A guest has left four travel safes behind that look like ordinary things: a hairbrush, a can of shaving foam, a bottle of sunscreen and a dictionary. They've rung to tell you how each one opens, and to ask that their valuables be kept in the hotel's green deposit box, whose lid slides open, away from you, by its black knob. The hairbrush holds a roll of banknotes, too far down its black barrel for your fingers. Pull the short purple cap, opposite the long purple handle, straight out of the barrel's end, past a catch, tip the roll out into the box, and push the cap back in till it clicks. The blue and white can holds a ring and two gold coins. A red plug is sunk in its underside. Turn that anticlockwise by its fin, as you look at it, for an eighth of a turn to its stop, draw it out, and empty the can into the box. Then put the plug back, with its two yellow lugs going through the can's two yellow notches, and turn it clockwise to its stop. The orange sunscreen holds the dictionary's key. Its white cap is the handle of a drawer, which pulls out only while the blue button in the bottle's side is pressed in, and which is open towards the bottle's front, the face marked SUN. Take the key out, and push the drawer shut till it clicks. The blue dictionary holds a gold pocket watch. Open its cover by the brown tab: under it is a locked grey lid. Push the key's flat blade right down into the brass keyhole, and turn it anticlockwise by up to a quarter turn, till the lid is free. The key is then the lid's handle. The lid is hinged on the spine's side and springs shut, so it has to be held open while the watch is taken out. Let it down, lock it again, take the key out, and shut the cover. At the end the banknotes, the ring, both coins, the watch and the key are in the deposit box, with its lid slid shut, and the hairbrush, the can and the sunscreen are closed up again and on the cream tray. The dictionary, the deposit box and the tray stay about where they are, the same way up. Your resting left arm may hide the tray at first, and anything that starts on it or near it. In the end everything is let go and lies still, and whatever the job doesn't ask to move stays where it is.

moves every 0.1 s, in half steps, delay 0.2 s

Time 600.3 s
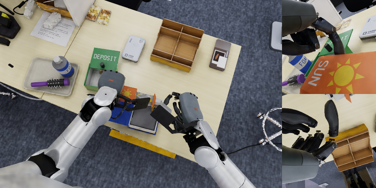C573 R525669286444582511504490599019e585658205 L483688307489599502478499402059e432658236

R543542491485494436500 L501518502
R525526494488494455500 L497506503e487502512
R521516500493496471500 L497504503e487502512
R511504503498498486500 L495500506
Re487504500 L497500503
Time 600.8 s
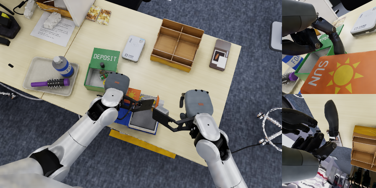C573 R540677286496600500495499600019e576661205 L486694307488599501478498403059e433657238

Re487504498 L497500503
R496502499 L497500503
L497500503
hold
hold
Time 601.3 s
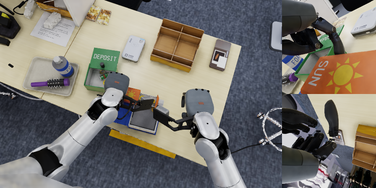C573 R541677287500600500495500600019e575661206 L486694307488599502478499403059e432657239

hold
L500500500500500500525
L500500500500500500525
L500498500500500500519
Re468510491 L500498500500500500506
Re461512489 L500492500
